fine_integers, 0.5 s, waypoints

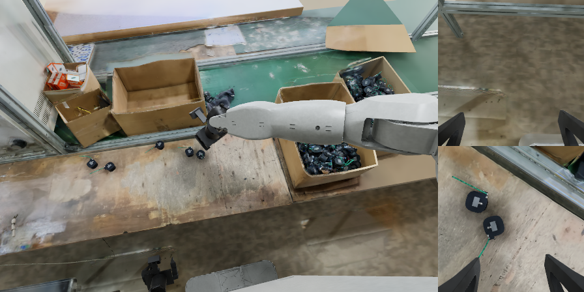R 617 2 131, 29 19 -94, 51 -86 -1, 60. L 261 288 -215, 69 0 -72, 1 -100 0, 89. Base. Head -12 58. Camera 167 47 837, 50 -10 -86, -21 -98 -1
61650,224,13072,-28879,-7957,-5103,5998,26128,28783,-21512,-29123,-103,-11751,8896,0,0,0,-2108,10167

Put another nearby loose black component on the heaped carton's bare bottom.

61227,3522,10557,-28909,-7822,-4983,6046,26123,28796,-21533,-29118,-112,-11747,8896,0,-1,4,-2108,10167
